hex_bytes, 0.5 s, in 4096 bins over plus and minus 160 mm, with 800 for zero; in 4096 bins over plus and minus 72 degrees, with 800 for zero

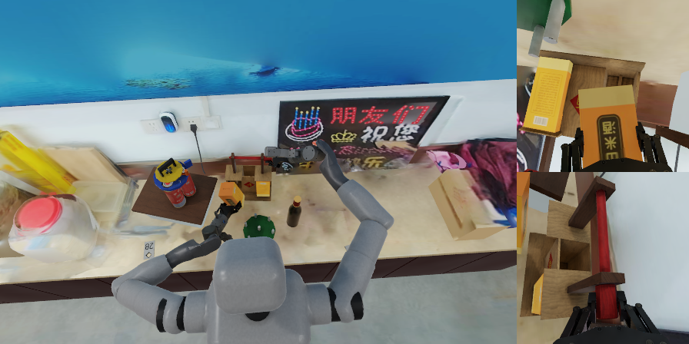R 26 973 717, -69 61 39, 4 -51 86, 25. L -144 1125 566, 23 52 82, -96 25 12, 62. Camera 1249, -2 83 55, 100 2 0

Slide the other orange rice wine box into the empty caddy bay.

800800800800800800FFF98C8EB9E56B98508EDB44
